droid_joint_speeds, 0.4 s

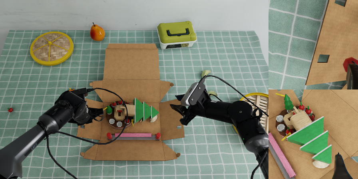R joints 1 73 -48 57 48 -84, 301 -154 196, 46 64 -62, 81 -59 -1, 35. L joints -28 87 -59 6 58 -44, 273 176 100, 14 2 -99, 22 -97 2, 3. Camera 0 -3 851, 47 0 -88, 0 -100 0

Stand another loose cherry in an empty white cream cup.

[0.00, 0.00, 0.00, 0.00, 0.00, 0.00, 0.65, -0.33, 0.16, -0.12, 0.02, -0.06, -0.11, 1.00]
